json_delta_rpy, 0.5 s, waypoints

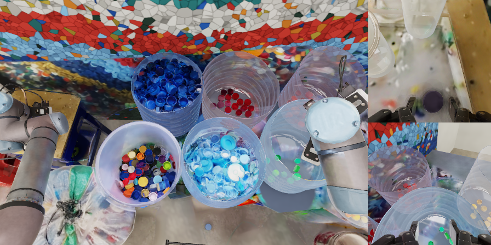R 449 -394 396, 18 -54 -82, -95 -32 0, 49. L 835 564 34, 20 9 -97, 84 -52 13, 52. Camera 299 41 1005, 37 -9 -92, -23 -97 0

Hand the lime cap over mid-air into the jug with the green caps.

{"right": {"position": {"x": 0.0, "y": 0.1, "z": 0.1}, "grip": 0.57}, "left": {"position": {"x": 1.2, "y": 0.7, "z": 6.7}, "rotation": {"roll": 0.0, "pitch": -0.1, "yaw": 0.0}, "grip": 0.59}}
